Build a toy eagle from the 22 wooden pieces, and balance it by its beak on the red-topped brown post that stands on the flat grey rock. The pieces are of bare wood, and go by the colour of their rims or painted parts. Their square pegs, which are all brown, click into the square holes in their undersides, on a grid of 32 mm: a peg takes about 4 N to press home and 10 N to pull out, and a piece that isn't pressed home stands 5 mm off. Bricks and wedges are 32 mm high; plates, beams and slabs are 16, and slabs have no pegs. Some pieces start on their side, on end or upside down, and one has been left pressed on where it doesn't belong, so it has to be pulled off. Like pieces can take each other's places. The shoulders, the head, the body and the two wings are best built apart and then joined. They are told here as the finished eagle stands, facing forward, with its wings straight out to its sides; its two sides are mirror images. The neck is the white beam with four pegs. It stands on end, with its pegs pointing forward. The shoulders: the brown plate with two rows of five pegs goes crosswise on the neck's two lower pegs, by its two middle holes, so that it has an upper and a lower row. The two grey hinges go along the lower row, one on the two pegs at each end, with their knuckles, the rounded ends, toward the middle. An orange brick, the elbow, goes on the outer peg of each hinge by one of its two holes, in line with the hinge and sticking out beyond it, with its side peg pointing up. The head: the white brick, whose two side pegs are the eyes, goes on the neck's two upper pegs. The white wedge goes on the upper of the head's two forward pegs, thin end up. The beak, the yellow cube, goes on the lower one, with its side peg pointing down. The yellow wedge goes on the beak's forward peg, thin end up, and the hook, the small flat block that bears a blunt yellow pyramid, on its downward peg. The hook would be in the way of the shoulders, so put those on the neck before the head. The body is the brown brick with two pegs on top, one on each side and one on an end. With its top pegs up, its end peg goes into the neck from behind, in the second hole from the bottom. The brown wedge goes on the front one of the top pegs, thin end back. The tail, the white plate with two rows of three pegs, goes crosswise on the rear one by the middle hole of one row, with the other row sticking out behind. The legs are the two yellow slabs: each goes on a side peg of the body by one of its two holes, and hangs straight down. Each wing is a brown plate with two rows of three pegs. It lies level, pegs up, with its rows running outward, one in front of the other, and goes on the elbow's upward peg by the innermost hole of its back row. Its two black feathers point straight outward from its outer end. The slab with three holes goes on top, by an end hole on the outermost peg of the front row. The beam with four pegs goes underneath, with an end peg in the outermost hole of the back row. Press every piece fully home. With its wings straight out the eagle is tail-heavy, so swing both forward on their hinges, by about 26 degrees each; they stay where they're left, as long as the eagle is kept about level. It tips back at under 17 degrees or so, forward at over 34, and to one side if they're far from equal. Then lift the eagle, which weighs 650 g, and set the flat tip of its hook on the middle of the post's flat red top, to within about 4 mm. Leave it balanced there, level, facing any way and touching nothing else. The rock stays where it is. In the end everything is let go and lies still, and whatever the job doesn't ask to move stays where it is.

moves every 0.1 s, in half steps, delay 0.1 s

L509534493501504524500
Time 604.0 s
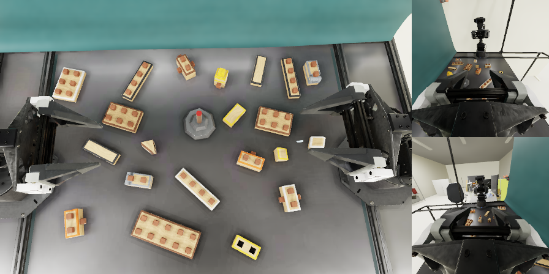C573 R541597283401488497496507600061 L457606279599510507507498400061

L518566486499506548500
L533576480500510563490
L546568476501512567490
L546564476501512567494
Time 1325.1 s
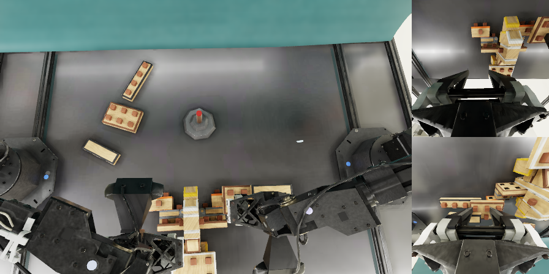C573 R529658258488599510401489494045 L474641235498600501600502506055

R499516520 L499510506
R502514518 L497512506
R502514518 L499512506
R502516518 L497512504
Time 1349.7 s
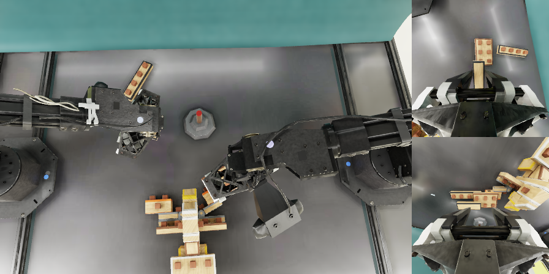C573 R519647272502600499414501450060 L457660305462589527530484594030

L497512510
L499508508
L497500506
L501498504
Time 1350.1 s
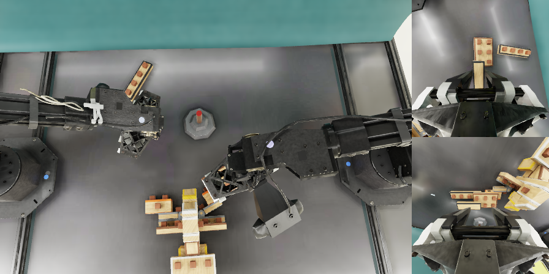C573 R519647272502600499414501450060 L456663306463589527530484594030

L502494502
L502494502
L502494502
L499496504
L500496502
L500494502
L500496502
L502494502
L500496502
L502494502
L502494502
L500494502
L500494502
L502494502
L500494502
L502494500
L502494502
L502494502
L502494502
L502494502
L502494502
L500494502
L500496500
L500500502
L497506504
L495512505
L495512507502500500490
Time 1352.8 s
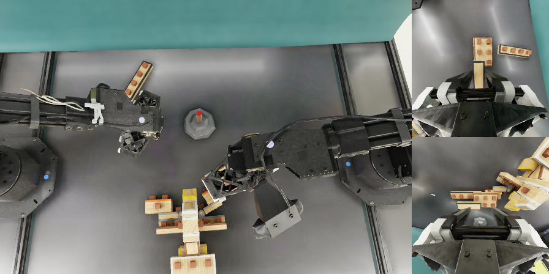C573 R519647272502600499414501450060 L456664307463589527530484594030

L495510507
L495508505
L497508504
L497508504
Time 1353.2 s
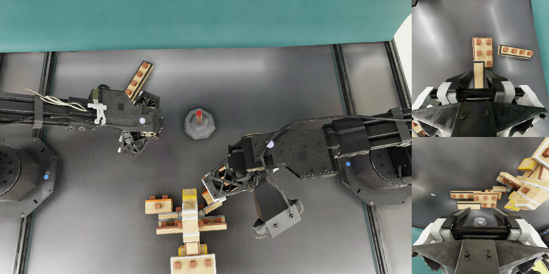C573 R519647272502600499414501450060 L456666308463589528530483594030

L499506504
L500506502
L498504502
L500504502
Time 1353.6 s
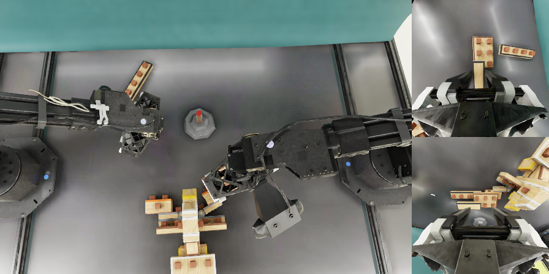C573 R519647272502600499414501450060 L456668308463589528530483594030

L498502502
L498502502
L500500500
L500500500
L500498500
L500496498
hold
L497496504
L497496508
L496494514
L496496516
L496494516
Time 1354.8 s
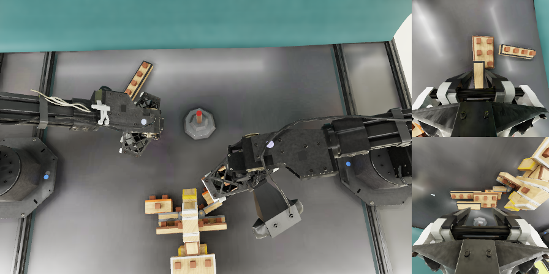C573 R519647272502600499414501450060 L455668309463588528529483594030

L494496515502500500490
L493502509
L489500507
L487500506
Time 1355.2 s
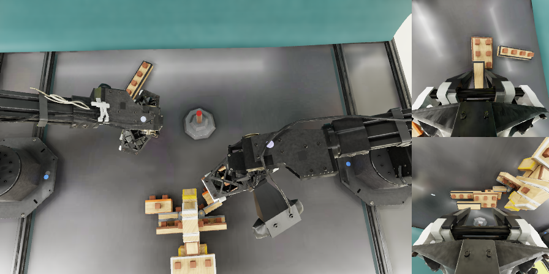C573 R519647272502600499414501450060 L455668310462588528530483594031

L487494508
L489492507
L491494507498498500490
L497496504493500495490
